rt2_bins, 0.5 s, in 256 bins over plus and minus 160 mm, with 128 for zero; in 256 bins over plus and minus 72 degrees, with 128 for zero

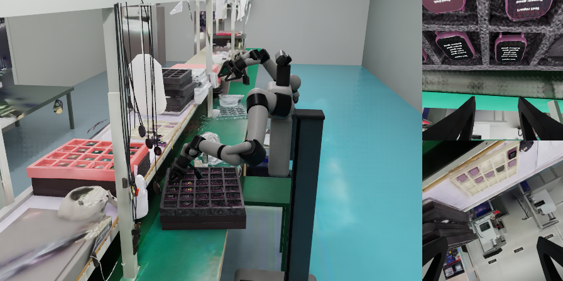R 279 -248 562, 79 2 -62, 29 87 39, 89. L 461 183 172, 52 11 -85, -20 98 0, 43. Camera 42 1792 968, 14 -93 -34, -99 -15 0

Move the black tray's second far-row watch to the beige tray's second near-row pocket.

0 128 128 128 128 128 128 2 128 137 102 128 129 129 133
